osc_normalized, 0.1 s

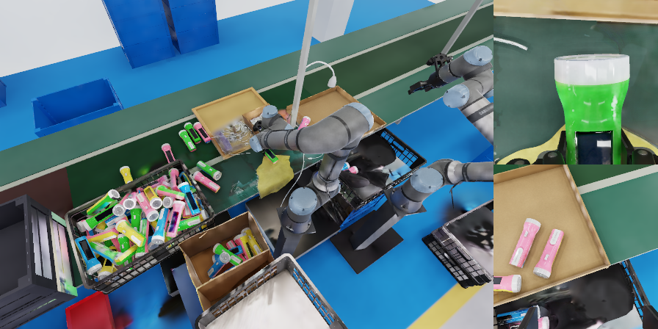R 378 -367 415, 47 -1 -88, 1 -100 2, 87. L 423 364 55, -1 -1 -100, 40 -92 0, 42. Camera -461 643 1186, 58 -11 -81, -18 -98 0

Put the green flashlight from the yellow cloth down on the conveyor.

[0.000, 0.000, 0.000, 0.000, 0.000, 0.000, -0.99, 0.017, 0.074, 0.047, 0.003, 0.001, -0.030, 0.94]
